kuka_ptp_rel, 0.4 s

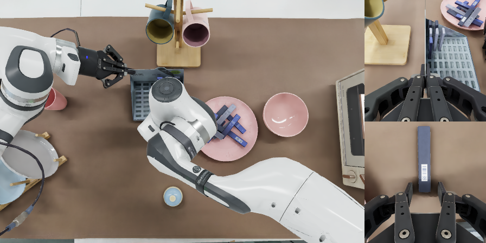R joints 14 40 31 -86 -8 112 -131, 482 43 13, -27 3 -96, 6 100 1, 45. L joints -1 29 -12 -91 -52 117 108, 683 157 131, 1 -77 -63, -100 -1 0, 3. Camera 439 -1 854, 12 0 -99, -1 -100 0

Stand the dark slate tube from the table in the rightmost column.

R: PTP_REL {A1 0.03, A2 -0.22, A3 0.26, A4 -0.52, A5 -0.19, A6 0.08, A7 -0.12}
R: GRIP(4.0)
L: GRIP(0.1)
